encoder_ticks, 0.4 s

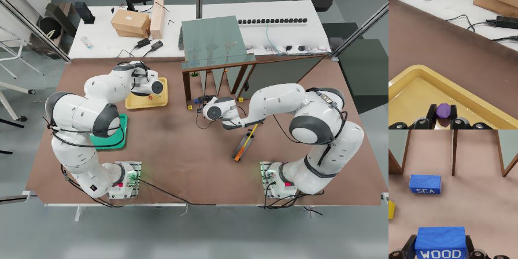R joints 37 27 12 -118 -68 153 99, 446 -46 76, 48 6 -87, 14 -99 1, 56. L joints -44 27 26 -119 72 148 -126, 654 406 125, 59 49 -64, 65 -76 2, 17. Camera -33 28 1051, 32 1 -95, -1 -100 -2
2474,2357,2185,711,1276,3788,3180,56,1553,2357,2345,695,2862,3734,614,17

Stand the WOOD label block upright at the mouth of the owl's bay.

2521,2312,2083,651,934,3797,3497,16,1553,2357,2345,695,2862,3734,614,0
